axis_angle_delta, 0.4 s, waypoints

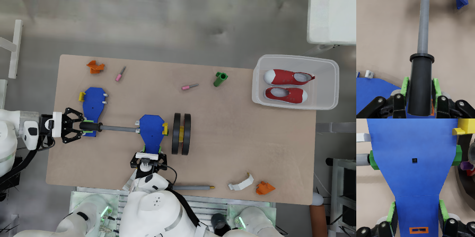R 350 110 63, 64 0 -77, 1 -100 0, 59. L 423 375 82, 0 -72 -69, -100 -1 1, 33. Camera 448 11 819, 5 0 -100, 8 -100 0

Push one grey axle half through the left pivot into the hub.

right position: 0.0 0.0 0.0; gripper: 1.8
left position: -0.1 -1.0 -0.3; rotation: -0.99 -0.08 0.06 0.4; gripper: 0.0
